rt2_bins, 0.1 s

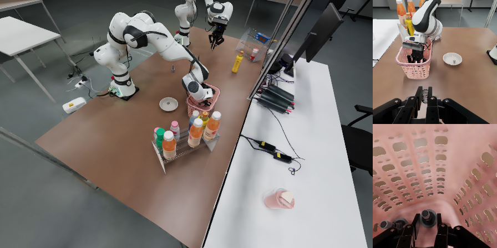R 659 -325 47, 15 56 -81, 97 -26 -1, 32. L 529 -9 343, 5 -82 -58, -100 -6 0, 13. Camera 844 -1156 876, -22 55 -81, 88 46 7

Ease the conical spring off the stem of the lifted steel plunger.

0 128 128 128 128 128 128 255 128 128 128 128 128 128 254
